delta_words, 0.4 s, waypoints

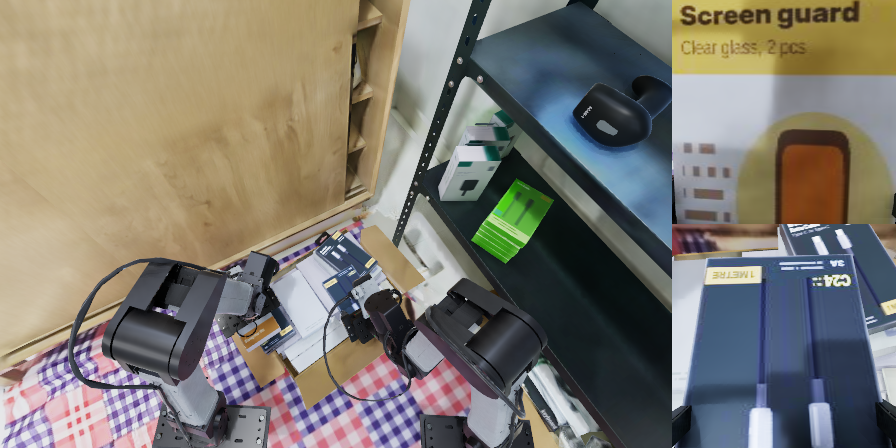R 69 882 274, -38 69 61, 84 0 54, 83. L -198 904 265, -22 96 20, 82 7 57, 90. Camera 1226, 2 87 49, 100 -2 0

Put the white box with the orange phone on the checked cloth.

R left 106 down 53 away 27 tipaway 2 ccw 2 tipleft 1 close 21 L left 99 down 36 near 47 tipaway 2 cw 4 tipright 2 close 22
